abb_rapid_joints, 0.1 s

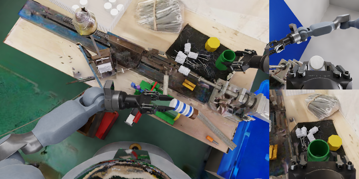R joints -132 -26 57 80 76 4 -30, 527 -376 148, 41 46 -79, 76 -65 2, 58. L joints 47 -56 23 -92 -57 -2 55, 291 -129 249, -4 -98 21, -89 13 44, 41. Camera 116 -6 1044, 27 2 -96, 7 -100 0
T_ROB_R: MoveAbsJ [-131.7,-26.2,57.4,79.8,75.8,3.5,-30.4], vmax, fine, tool0;
T_ROB_R: g_MoveTo 57.9;
T_ROB_L: MoveAbsJ [46.9,-56.1,22.6,-91.9,-57.3,-2.2,54.6], vmax, fine, tool0;
T_ROB_L: g_MoveTo 40.6;

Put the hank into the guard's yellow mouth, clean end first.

T_ROB_R: MoveAbsJ [-140.0,-27.3,60.9,75.9,79.5,7.0,-27.8], vmax, fine, tool0;
T_ROB_R: g_MoveTo 47.4;
T_ROB_L: g_MoveTo 29.7;
